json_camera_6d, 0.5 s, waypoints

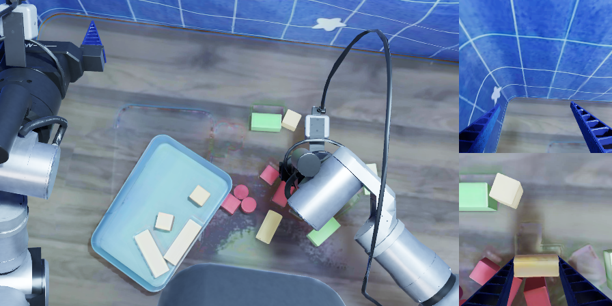R 158 27 1133, 1 -15 99, 100 3 -1, 60. L -260 -194 861, 4 -76 64, 100 5 0, 103. Camera 1135, 0 -20 -98
{"right": {"position": [0.158, 0.027, 1.133], "rotation": [0.028, -0.988, -0.151, 1.000, 0.029, -0.006], "gripper": 0.060}, "left": {"position": [-0.260, -0.194, 0.861], "rotation": [0.027, -0.643, -0.766, 0.999, 0.046, -0.003], "gripper": 0.103}}

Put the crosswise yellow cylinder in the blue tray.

{"right": {"position": [0.158, 0.019, 1.083], "rotation": [0.024, -0.989, -0.147, 1.000, 0.025, -0.006], "gripper": 0.046}, "left": {"position": [-0.261, -0.194, 0.860], "rotation": [0.026, -0.642, -0.766, 0.999, 0.044, -0.003], "gripper": 0.103}}
